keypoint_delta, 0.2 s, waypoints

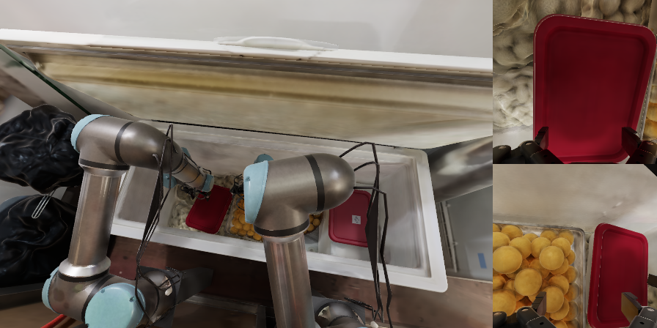R -97 1074 247, -38 89 -27, -91 -30 28, 88. L -325 1159 271, 13 86 -50, 95 -25 -19, 87. Camera 1456, -6 92 38, 100 7 0

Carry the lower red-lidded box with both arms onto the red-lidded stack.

R479514500497498495499499501 L491508501510491496504501497
